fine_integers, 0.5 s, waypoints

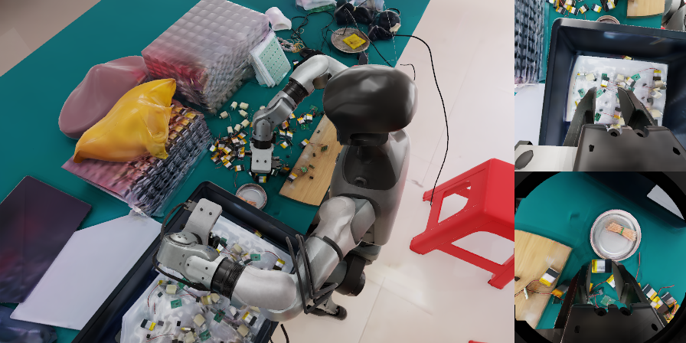R 239 -13 42, -15 42 -89, 94 34 0, 29. L 258 231 149, -3 -50 -86, -100 5 0, 30. Camera 62 418 867, 20 -47 -86, -92 -40 0
23866,-1286,4218,-15760,-22362,-3718,2909,25778,23087,14916,18754,-19594,5023,3013

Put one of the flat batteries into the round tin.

23128,3585,3092,-18307,-20557,-4289,1844,25784,23112,14908,18775,-19591,5076,3035
